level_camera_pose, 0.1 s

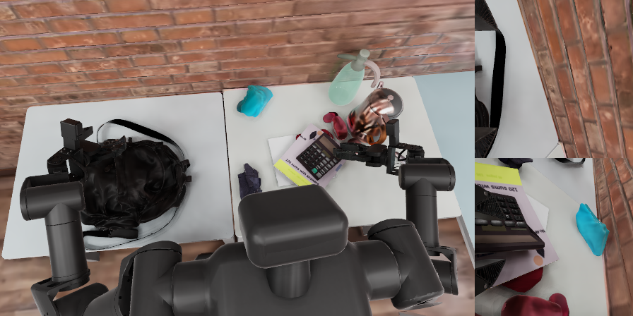R 370 1014 415, -71 58 40, 69 46 56, 50. L -408 891 423, 22 58 78, 96 2 -28, 108. Camera 1102, 0 94 35, 100 0 0
R592754354429558540569546556050 L398723356522558578596502472108

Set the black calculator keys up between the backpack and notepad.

R591755355429558540569546556050
